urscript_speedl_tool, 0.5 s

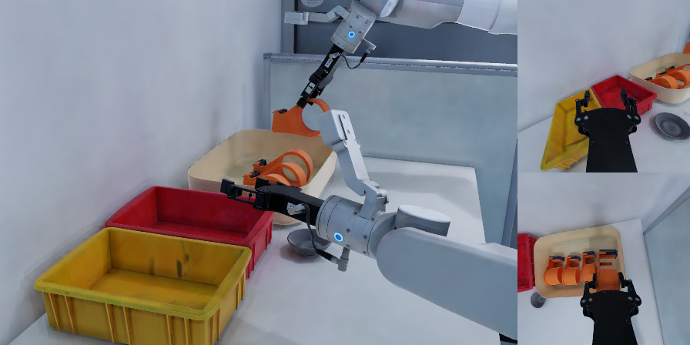R 110 272 1209, -48 87 13, 40 9 91, 52. L -14 290 729, -76 -4 65, 62 25 74, 70. Camera 453, 0 35 94, 100 0 0

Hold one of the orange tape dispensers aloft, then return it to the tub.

speedl(in_tool([-0.005, -0.012, -0.008, 0.07, 0.03, -0.02]), a=5) # right
rq_move(211) # right
speedl(in_tool([0.000, 0.000, 0.000, 0.00, 0.00, 0.00]), a=5) # left
rq_move(0) # left
